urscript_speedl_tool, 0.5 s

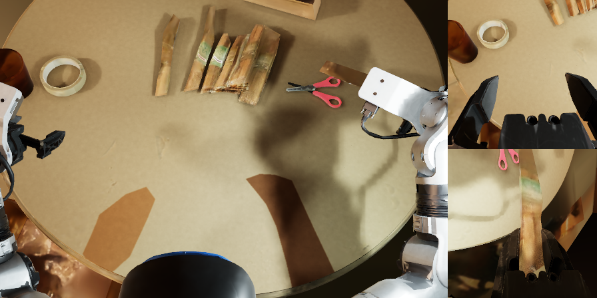R 341 612 388, 12 76 64, 39 -63 67, 25. L -288 693 370, 29 62 73, 94 -4 -34, 84. Camera 851, 4 90 44, 100 -5 0

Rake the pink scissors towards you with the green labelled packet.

speedl(in_tool([-0.058, -0.013, 0.068, -0.01, 0.01, 0.01]), a=5) # right
rq_move(255) # right
speedl(in_tool([0.000, 0.000, 0.000, 0.00, 0.00, 0.00]), a=5) # left
rq_move(0) # left
